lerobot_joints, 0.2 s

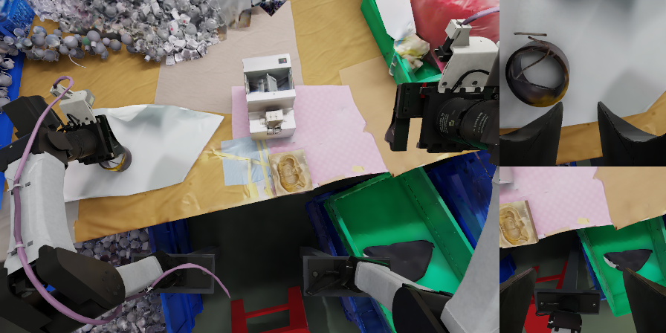R joints -10 86 111 -87 -6 -10, 278 -270 304, 47 2 -88, 3 -100 -1, 87. L joints 31 90 69 -47 16 18, 302 366 114, 46 -6 -89, 14 -98 13, 34. Camera 116 -3 780, 21 4 -98, 1 -100 -4
{"right_j1.pos": -10.4, "right_j2.pos": 86.3, "right_j3.pos": 111.3, "right_j4.pos": -87.4, "right_j5.pos": -5.7, "right_j6.pos": -10.3, "right_grip.pos": 100, "left_j1.pos": 30.6, "left_j2.pos": 89.7, "left_j3.pos": 69.4, "left_j4.pos": -47.4, "left_j5.pos": 16.3, "left_j6.pos": 17.7, "left_grip.pos": 39}

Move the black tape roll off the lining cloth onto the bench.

{"right_j1.pos": -10.4, "right_j2.pos": 86.3, "right_j3.pos": 111.3, "right_j4.pos": -87.4, "right_j5.pos": -5.7, "right_j6.pos": -10.3, "right_grip.pos": 100, "left_j1.pos": 31.6, "left_j2.pos": 91.1, "left_j3.pos": 67.5, "left_j4.pos": -44.5, "left_j5.pos": 17.7, "left_j6.pos": 18.8, "left_grip.pos": 39}
